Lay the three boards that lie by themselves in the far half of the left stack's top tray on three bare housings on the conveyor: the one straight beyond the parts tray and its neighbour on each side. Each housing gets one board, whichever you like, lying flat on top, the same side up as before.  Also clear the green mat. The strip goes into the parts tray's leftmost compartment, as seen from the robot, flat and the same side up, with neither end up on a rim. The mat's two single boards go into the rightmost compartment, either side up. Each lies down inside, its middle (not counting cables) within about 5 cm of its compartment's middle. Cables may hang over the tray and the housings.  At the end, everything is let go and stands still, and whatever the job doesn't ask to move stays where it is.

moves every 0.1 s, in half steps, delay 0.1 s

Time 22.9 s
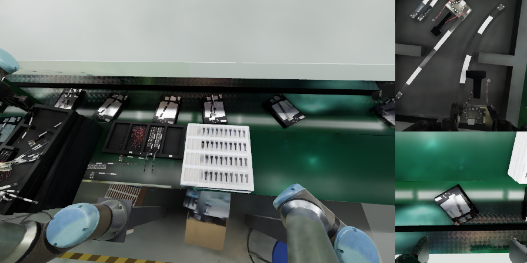C564 R625587317503589546400499507088 L298642353496600499401496511032

L523392498
L513440498
L506472499
hold
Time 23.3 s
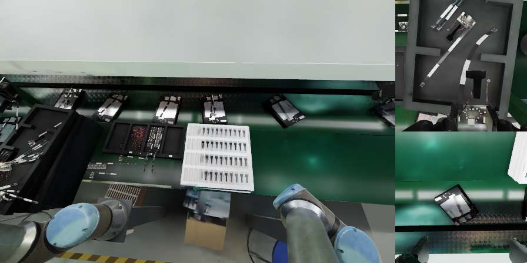C564 R625587317503589546400499507088 L302625353496600499401496511032

hold
hold
hold
hold
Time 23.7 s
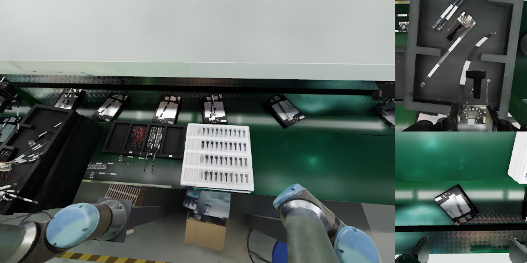C564 R625587317503589546400499507088 L302625353496600499401496511033

hold
hold
hold
hold
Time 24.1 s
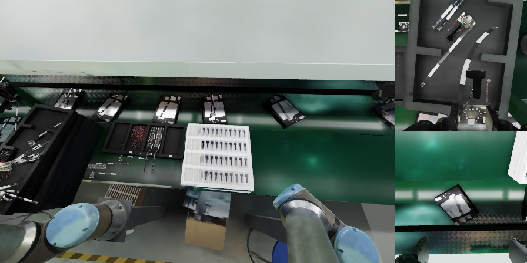C564 R625587317503589546400499507088 L302625353496600499401496511033

L524500500504476498490
L547498497505454497490
L587498496509420496490
L607498496511404495490
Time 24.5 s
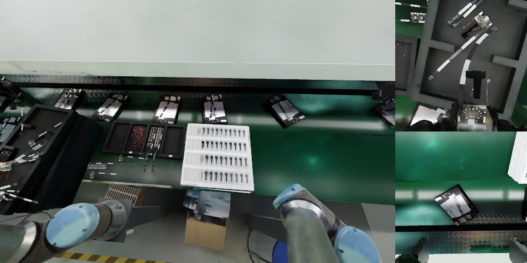C564 R625587317503589546400499507088 L307624352497600501400497492033

L627502497512390492490
L630504498513390490490
L635510500512390488490
L637514503514390487490
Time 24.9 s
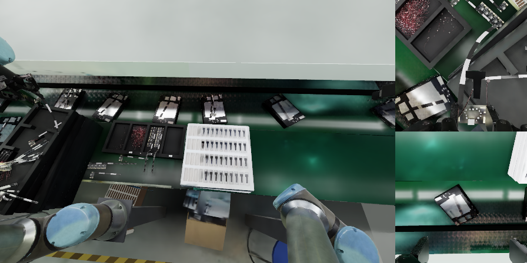C564 R625587317503589546400499507088 L330624352499600507428504431033

L641524508515390484490
L642532510516390482490
L642546514518394478490
L642556519520396477490
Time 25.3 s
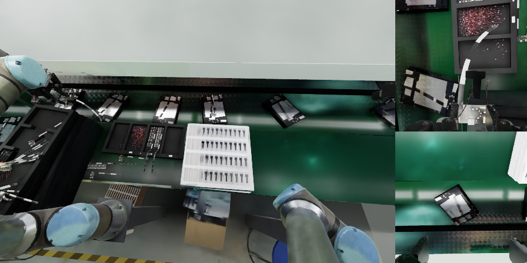C564 R625587317503589546400499507088 L356628354501599517492517402033

L633574528523402474490
L626584533526406470490
L612600540527412467490
L604608541527418465490
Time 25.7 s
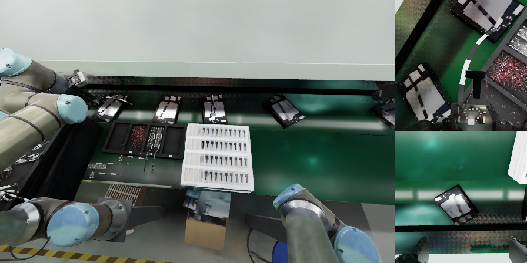C564 R625587317503589546400499507088 L380641359503594534554527420033

L598614547524424462490
L599614546522430463490
L599610550516436464490
L601608549511438464490
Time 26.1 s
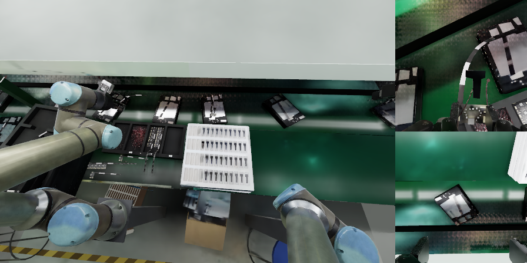C564 R625587317503589546400499507088 L399661368504586550590519460033

L604604555508440461490
L605600558506442462490
L609592566505448464490
L609588566502454468490
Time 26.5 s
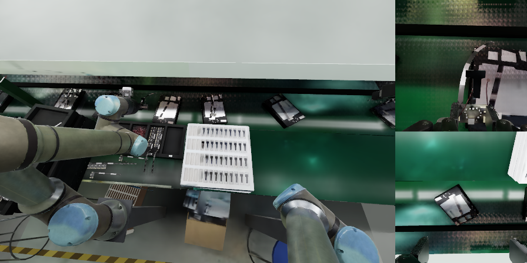C564 R625587317503589546400499507088 L418679379504582557600497498033

L596582558501470479490
L581578550501484488490
L556576533488496499490
L541576520476498500490
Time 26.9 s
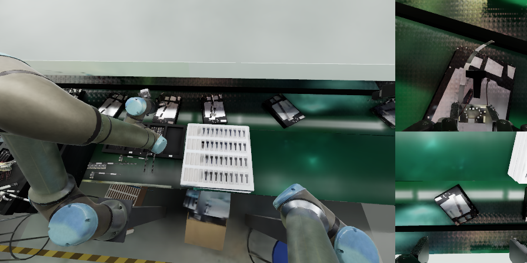C564 R625587317503589546400499507088 L436694390504581558598484515033

L517576503461500503490
L505576496454500502490
L497568488442500503490
L497560488434500505490
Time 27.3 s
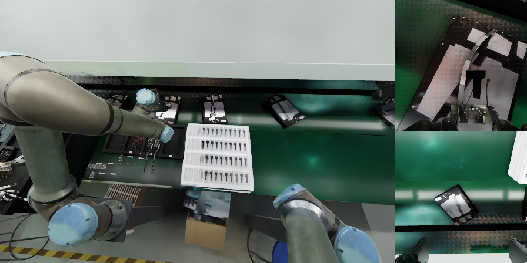C564 R625587317503589546400499507088 L439707391503593536598490519033

L497546488440500504490
L496538491451500504490
L497522495474500501490
L499510498489500501490
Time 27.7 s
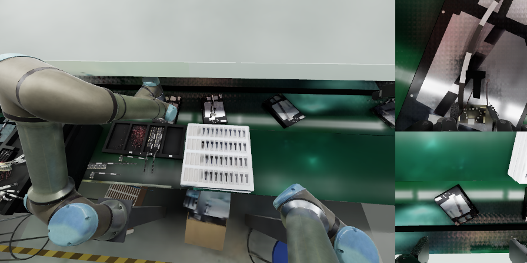C564 R625587317503589546400499507088 L439715389500600502598499521033

L498504496
L498504496
L498504496
L499504498
L499504498
L499502498
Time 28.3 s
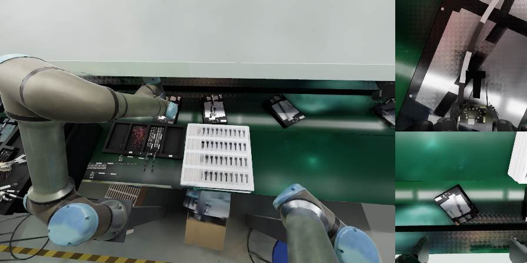C564 R625587317503589546400499507088 L439715389500600500598500521033

hold
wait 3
L500500500500500500517
L500500500500500500517
L495484498518500500517
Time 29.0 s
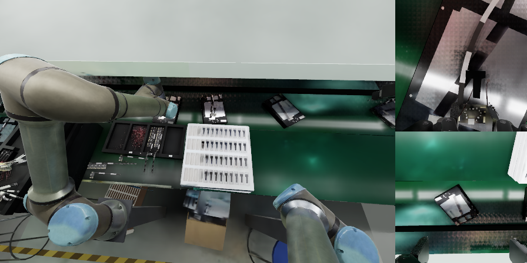C564 R625587317503589546400499507088 L439716389500600500598500521038

L491466495537500498506
L471438481563500497500
L454422469575500495500
L428406452558502497500
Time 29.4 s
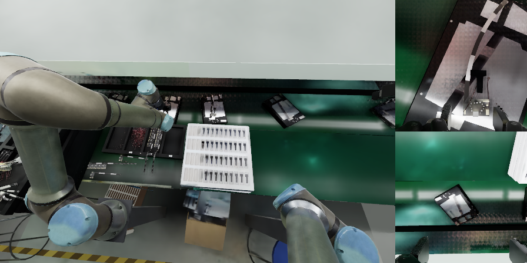C564 R625587317503589546400499507088 L436709387502596526598493520049

L416400449535504499500
L404396448510506502500
L400400448502506504500
L400402444495508503500
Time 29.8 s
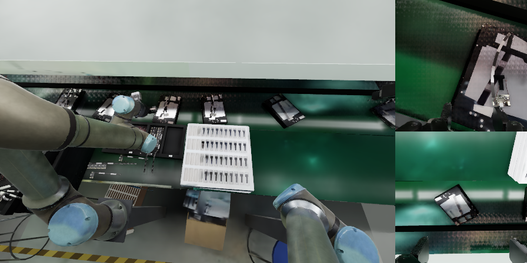C564 R625587317503589546400499507088 L420691377503589546598489515049

L400408439494510505500
L401410432492514506500
L400412430490514507500
L402414425487516506500
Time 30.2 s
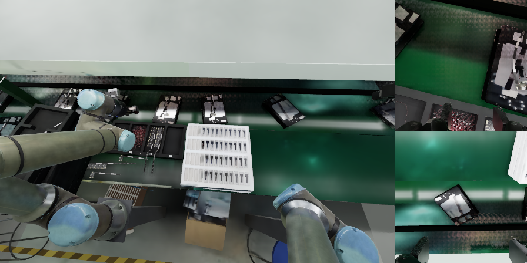C564 R625587317503589546400499507088 L401675365503591541599493509049

L401416423484516508500
L400418421482520509500
L401418423480522509500
L393428425479524508500
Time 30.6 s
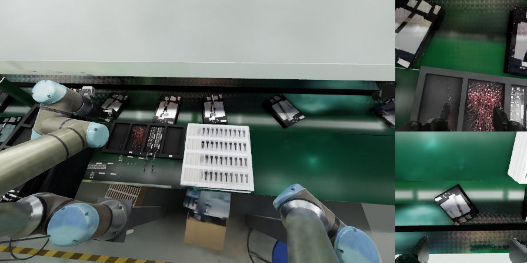C564 R625587317503589546400499507088 L383660351502595530600499498049

L388434427479526508500
L377448432481528507500
L372454437484530508500
L364466443486532507500
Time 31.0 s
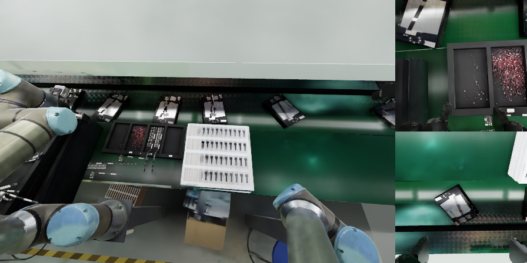C564 R625587317503589546400499507088 L362649337501599517598502480049

L363472446487534506500
L360484452487536506500
L359488454487536506500
L355496461487540506500
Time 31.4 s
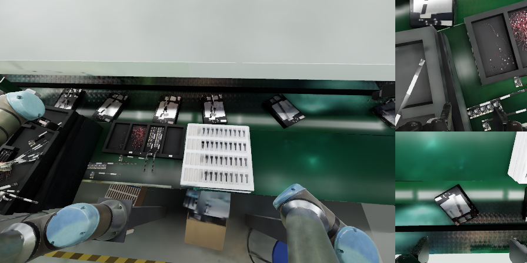C564 R625587317503589546400499507088 L336645327500600508591503459049

L354500463489540505500
L363506468492540506500
L371506471492538506500
L402506480494532505500
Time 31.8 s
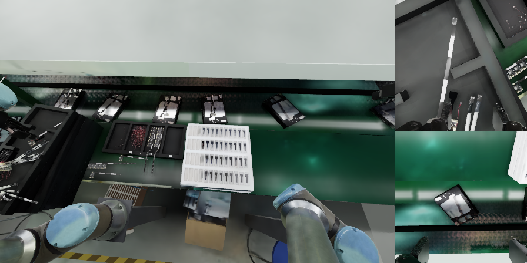C564 R625587317503589546400499507088 L311645320497600502578503437049

L427504486495524503500
L465502492498510501500
L483498497
hold
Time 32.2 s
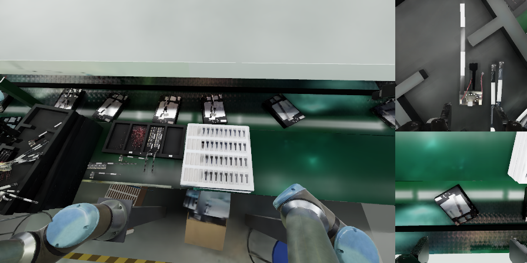C564 R625587317503589546400499507088 L299646318496600499569502427049

hold
hold
L498516501
L496534502
L498558501
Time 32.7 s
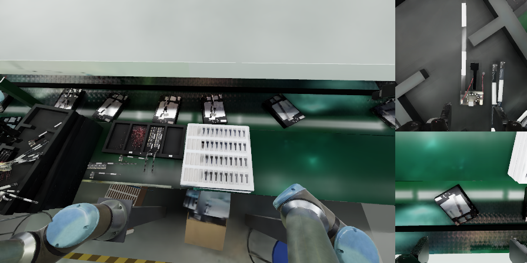C564 R625587317503589546400499507088 L298647318496600499569502428049

L497566499
L499558498
L497542499
L499524498
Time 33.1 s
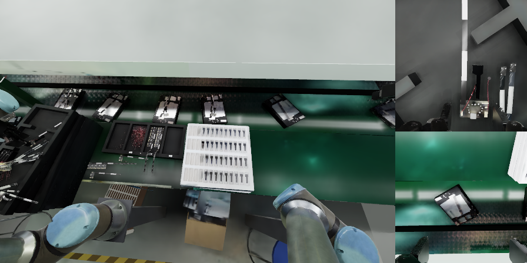C564 R625587317503589546400499507088 L298657318496600499569503428049

L499518498
L502510499
L500506500
hold
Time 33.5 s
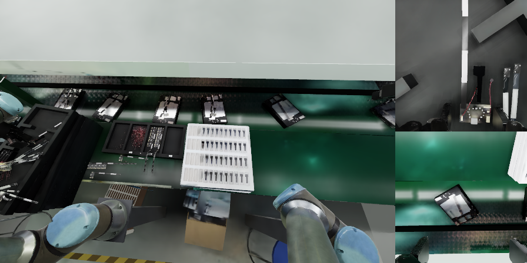C564 R625587317503589546400499507088 L298660318496600499569502428049

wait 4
L500502500
L500502500500500500474
L502502499500500500474
L502500499500500500477
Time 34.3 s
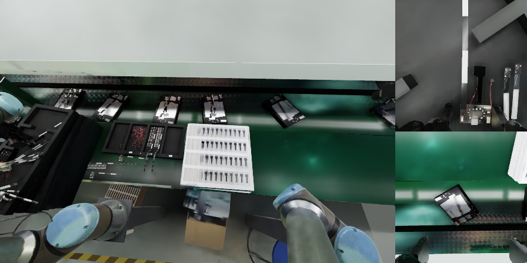C564 R625587317503589546400499507088 L298661318496600499569502428040

L502500499500500500491
L502500499500500500491
L502500499500500500491
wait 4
L500482500
L500464500
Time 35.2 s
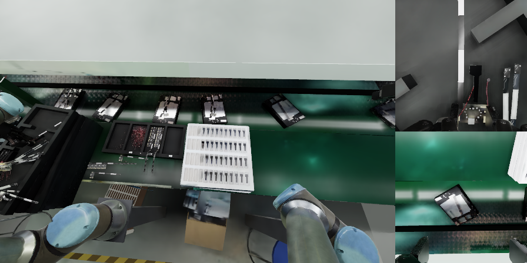C564 R625587317503589546400499507088 L298661318496600499569502428033

L504422503
L510394502
L519362502
L523352502
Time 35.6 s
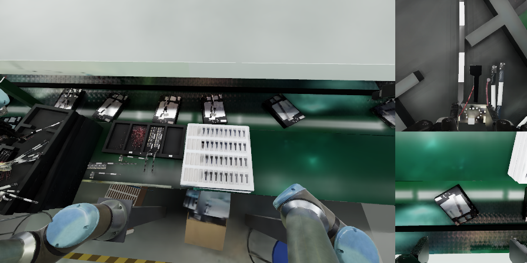C564 R625587317503589546400499507088 L300647317496600499569502428033

L523364502
L521384501
L511434499
L503470501
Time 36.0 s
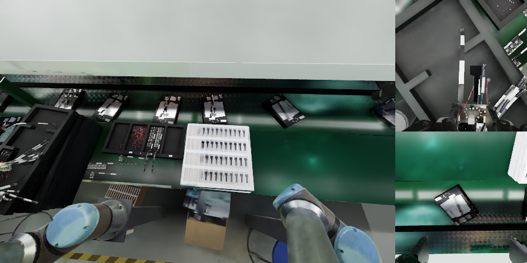C564 R625587317503589546400499507088 L304624317496600499569502428033

L496498502
L497498504
hold
hold
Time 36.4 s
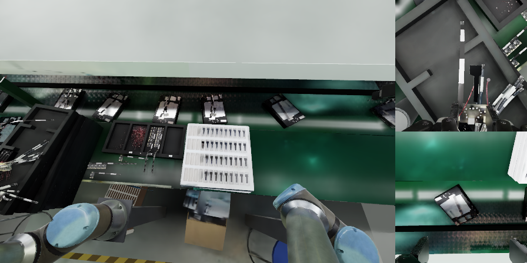C564 R625587317503589546400499507088 L304622317496600499569502428033

hold
hold
hold
hold
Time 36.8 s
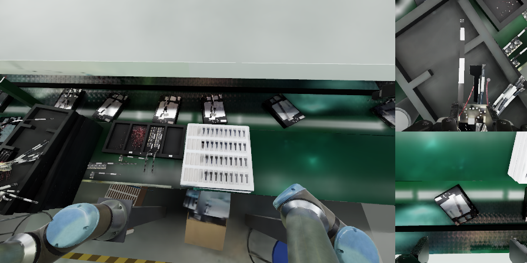C564 R625587317503589546400499507088 L304622318496600499569502428033

hold
hold
hold
hold
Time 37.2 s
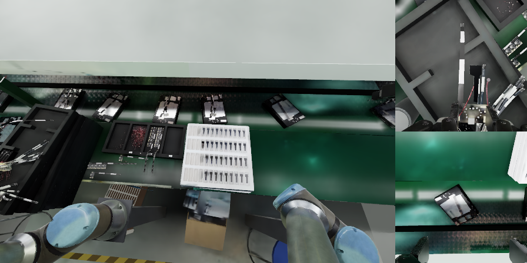C564 R625587317503589546400499507088 L304622318496600499569503428033

hold
hold
hold
hold
hold
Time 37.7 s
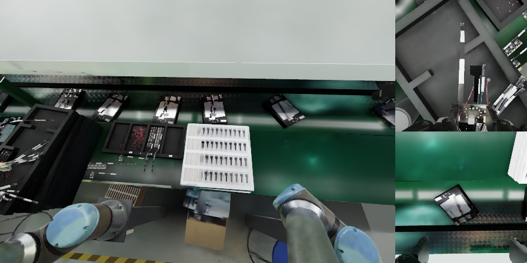C564 R625587317503589546400499507088 L304622318496600499569503428033

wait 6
L523500507501496497490
L548500513503492496490
L593500522506484495490
L617502531510478493490
L638506543514474493490
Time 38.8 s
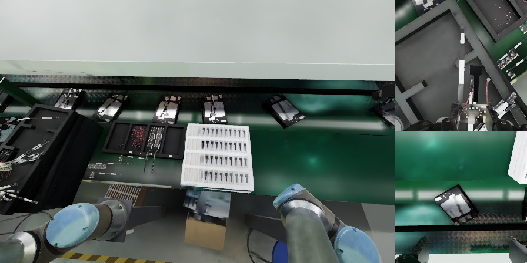C564 R625587317503589546400499507088 L315622321498600502574503433033

L642512547517474494490
L642524556518476496490
L637534563517476494490
L619554578521478497490
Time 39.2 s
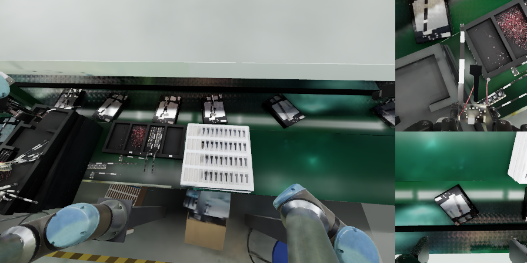C564 R625587317503589546400499507088 L340625330500599512584506446033

L605568585523478498490
L570592595530480503490
L541604600534480506490
L505616599536480511490
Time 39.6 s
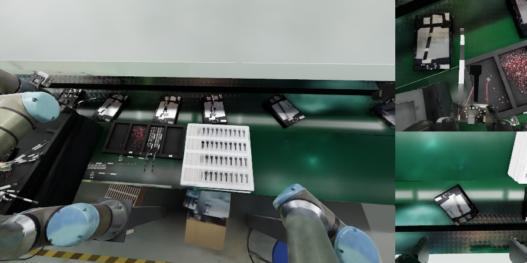C564 R625587317503589546400499507088 L357638347498596529591514460033

L488618596536480514490
L474620594533482513490
L472620595530482512490
L469618597524484508490
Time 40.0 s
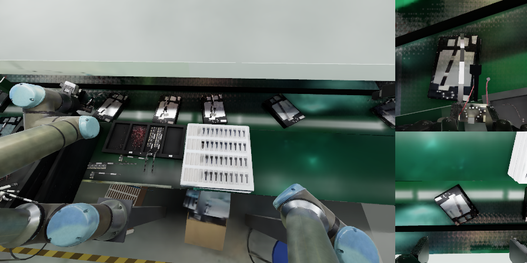C564 R625587317503589546400499507088 L355659366485586549593529477033

L469618597519484507490
L461612600514486507490
L459608599514486507490
L461600590509490505490
